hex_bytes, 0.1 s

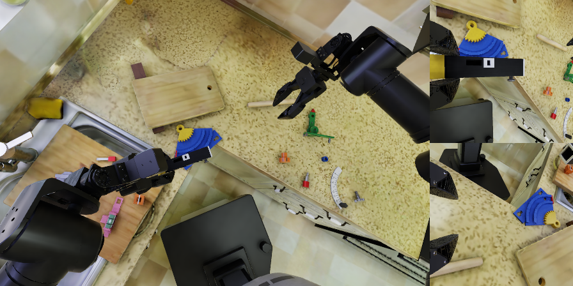R 311 670 251, -40 83 -38, -7 38 92, 55. L -39 627 55, 54 81 22, 35 3 -94, 32. Camera 799, 14 97 19, 99 -14 0

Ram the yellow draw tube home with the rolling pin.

8387D180E82C80982466081F7FF804819805848FFF
